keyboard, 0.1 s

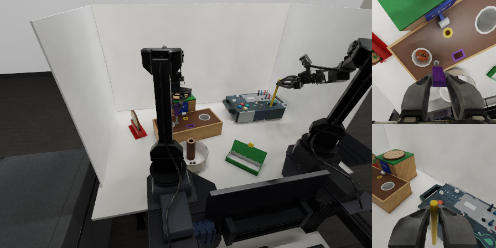R 476 377 867, -73 40 56, 61 0 79, 11. L -46 462 768, 1 100 2, 98 -1 -18, 23. Camera 664, 0 59 81, 100 0 0

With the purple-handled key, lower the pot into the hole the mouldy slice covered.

R> x11 L> d10 f1 s1 i1 q4 x23
